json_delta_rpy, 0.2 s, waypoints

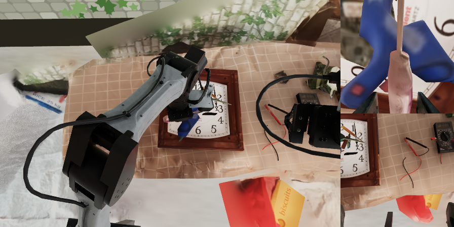R 279 -248 307, 48 -1 -88, 1 -100 1, 98. L 370 19 72, 2 -3 -100, -96 -27 -1, 38. Camera 101 16 702, 39 4 -92, 10 -99 0

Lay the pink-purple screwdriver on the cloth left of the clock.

{"left": {"position": {"x": -2.4, "y": -0.8, "z": -5.7}, "rotation": {"roll": 0.4, "pitch": -0.1, "yaw": 1.0}, "grip": 0.40}}
